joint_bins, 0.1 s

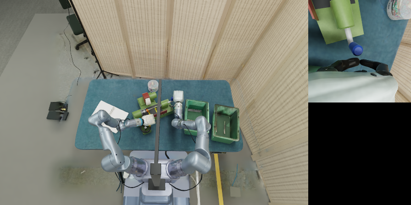R joints 67 -97 21 -70 -17 70 -51, 584 -139 162, 33 7 -94, 92 21 34, 0, tips 2 108 95, -19 115 128, -26 79 87, -42 75 79, -59 69 78. L joints -69 -74 7 -95 80 37 26, 363 71 96, 7 6 -100, 16 -99 -5, 17, tips 1 94 113, 21 114 143, 30 69 105, 44 68 91, 58 62 77. Camera -152 -7 1407, 48 3 -88, 3 -100 -2

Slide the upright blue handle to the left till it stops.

128 128 128 128 128 128 128 0 128 128 128 128 128 128 128 128 128 128 128 128 128 128 128 128 128 128 128 128 128 128 12 128 128 128 128 128 128 128 128 128 128 128 128 128 128 128
